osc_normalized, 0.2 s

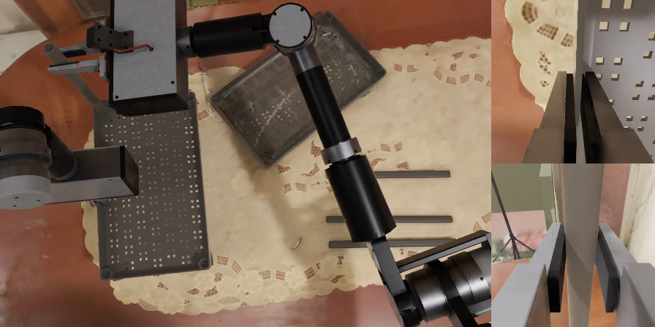R 560 153 290, -4 97 -23, 100 3 -1, 13. L 408 146 107, -12 -2 -99, 9 -100 0, 3. Camera 301 -69 872, 21 -2 -98, -1 -100 1

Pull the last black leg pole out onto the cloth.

[0.014, -0.011, 0.054, -0.002, 0.001, -0.002, 1.00, -0.005, 0.003, -0.007, 0.000, 0.000, 0.000, 1.00]
